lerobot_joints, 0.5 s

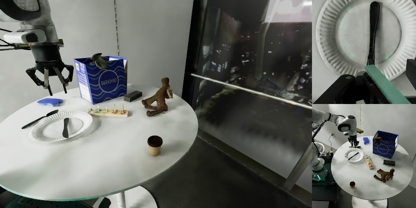R joints -4 -27 33 -144 15 121 144, 359 212 165, 1 -2 -100, 82 -57 2, 42. Camera 34 -317 374, 83 33 -44, 39 -92 4
{"j1.pos": -3.8, "j2.pos": -26.7, "j3.pos": 33.3, "j4.pos": -143.9, "j5.pos": 14.6, "j6.pos": 120.9, "j7.pos": 143.8, "grip.pos": 48}

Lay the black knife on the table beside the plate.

{"j1.pos": -3.9, "j2.pos": -28.2, "j3.pos": 32.9, "j4.pos": -144.9, "j5.pos": 16.6, "j6.pos": 119.9, "j7.pos": 144.0, "grip.pos": 47}
